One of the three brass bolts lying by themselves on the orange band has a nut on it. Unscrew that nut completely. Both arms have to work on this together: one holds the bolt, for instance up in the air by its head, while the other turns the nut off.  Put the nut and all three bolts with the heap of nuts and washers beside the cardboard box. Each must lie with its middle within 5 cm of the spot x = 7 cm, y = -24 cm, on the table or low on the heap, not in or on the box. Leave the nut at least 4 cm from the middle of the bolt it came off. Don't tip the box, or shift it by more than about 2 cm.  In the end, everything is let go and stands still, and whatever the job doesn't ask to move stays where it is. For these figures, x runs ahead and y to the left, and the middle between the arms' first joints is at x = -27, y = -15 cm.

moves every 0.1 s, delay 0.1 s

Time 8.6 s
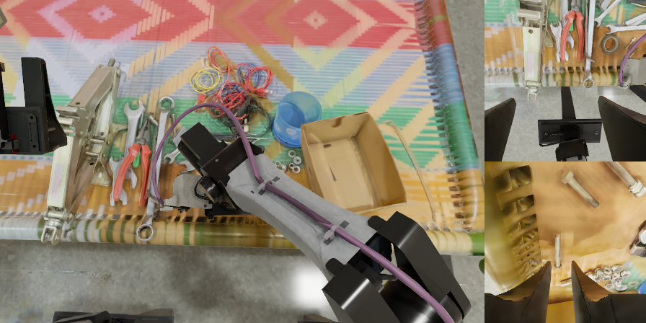C570 R505669287496600504496496600021 L433599295503587549600498498087

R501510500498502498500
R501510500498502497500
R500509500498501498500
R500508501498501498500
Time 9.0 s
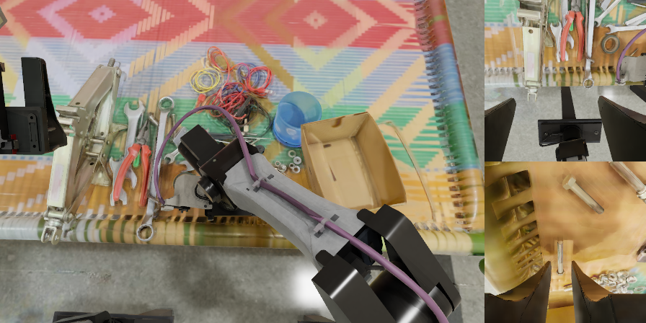C570 R505672286498600502498498600021 L433599295503587549600498498087

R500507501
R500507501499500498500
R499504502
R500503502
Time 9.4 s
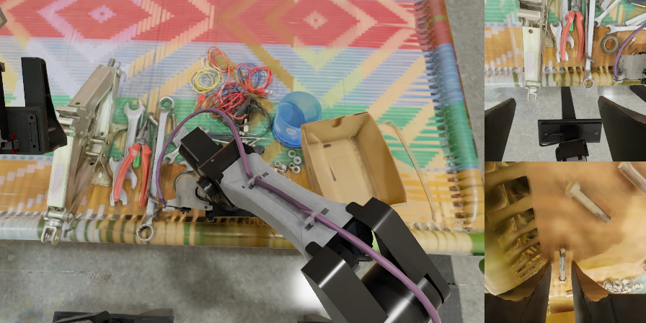C570 R506675285500600500499500600021 L433599295503587549600498498087

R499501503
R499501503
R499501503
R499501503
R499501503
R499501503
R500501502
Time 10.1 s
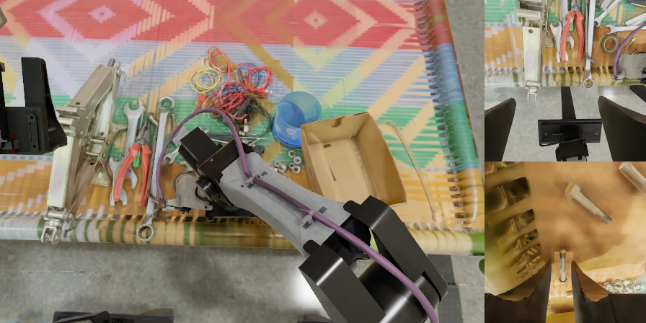C570 R506675285500600499499501600021 L433599295503587549600498498087

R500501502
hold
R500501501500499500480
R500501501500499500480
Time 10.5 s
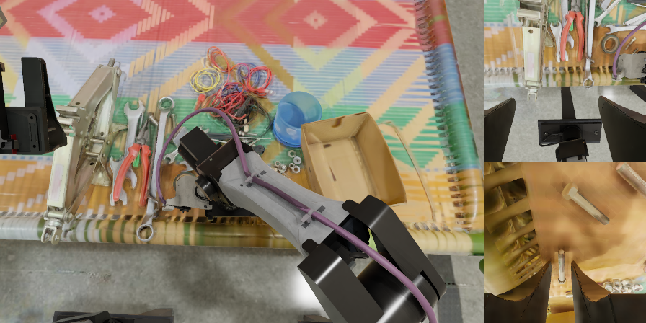C570 R505675286501600500499500600014 L433599295503587549600498498087

R500501497498499501493
R500501496
R500501496
R499501496
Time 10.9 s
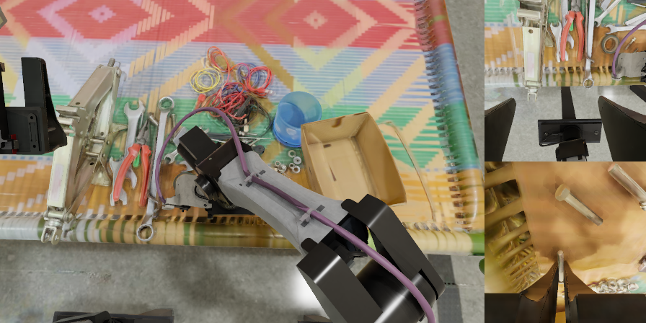C570 R505675287501600501499499600005 L433599295503587549600498498087

R498493497500500502496
R497485499502500504496
R496474501505500506496
R494462502507500509496
R504461510508499508496
R514466517508498506496
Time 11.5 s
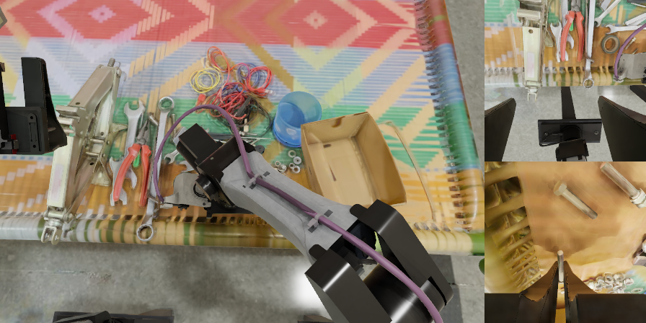C570 R504671288497600504498496600005 L433599295503587549600498498087

R526474523507497503496
R533477527507497501496
R531477525507496501496
R532478525507495500496
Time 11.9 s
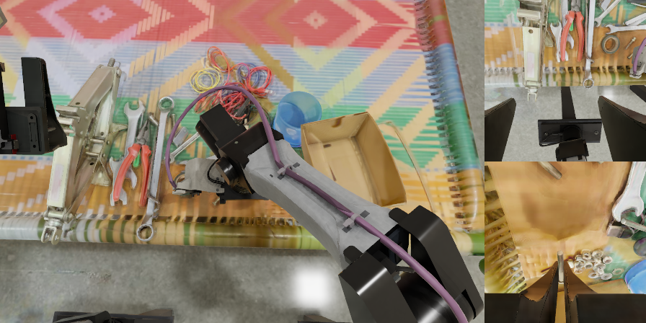C570 R511667295494600508497492600005 L433599295503587549600498498087

R533480526507495500496
R529481524507495500496
R520491516504496499496
R511498509502497498496
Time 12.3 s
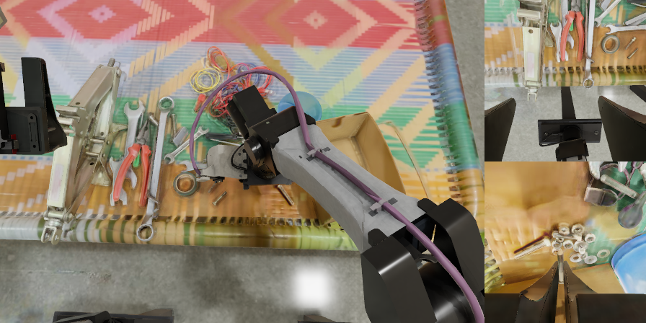C570 R521666301495599509494490599005 L433599295503587549600498498087

R507504505500498498496
R506504504
R506504504500500498496
R505502504
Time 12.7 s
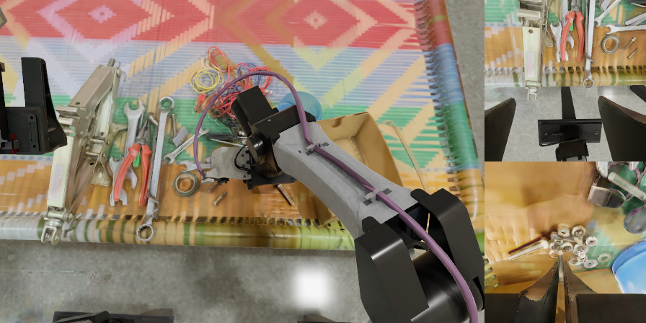C570 R522669302497600506491493599005 L433599295503587549600498498087

R505503504501501498496
R505502503500501498496
R506503502
R505502503500501498496
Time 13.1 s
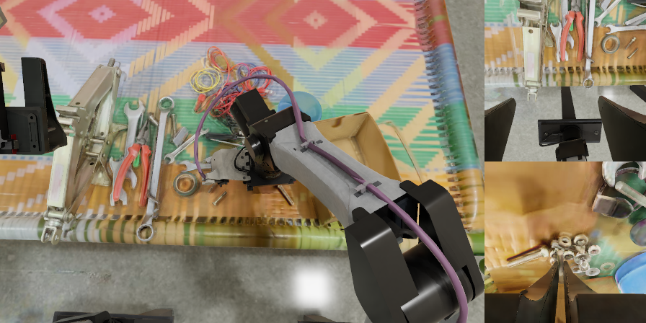C570 R522672302498600504490495599005 L433599295503587549600498498087

R505502503
R505502503
R505500502
R504497503
